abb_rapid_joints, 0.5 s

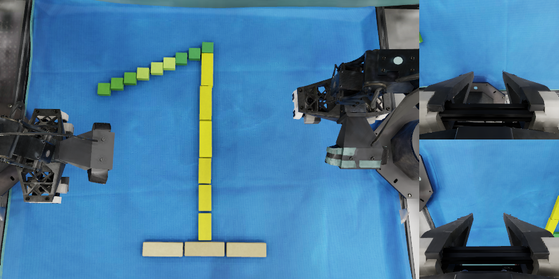R joints -8 -17 35 0 72 -98, 41 -220 164, 0 -1 -100, 0 100 -1, 47. L joints -13 -24 43 0 71 -14, -49 260 150, 2 1 -100, -100 0 -2, 46. Camera -158 8 801, 23 -2 -97, 0 -100 2
T_ROB_R: MoveAbsJ [-7.9,-17.0,35.1,-0.2,72.4,-97.9], vmax, fine, tool0;
T_ROB_R: g_MoveTo 47.3;
T_ROB_L: MoveAbsJ [-13.3,-23.6,43.4,0.3,70.7,-13.7], vmax, fine, tool0;
T_ROB_L: g_MoveTo 46.5;

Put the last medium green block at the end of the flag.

Stop;
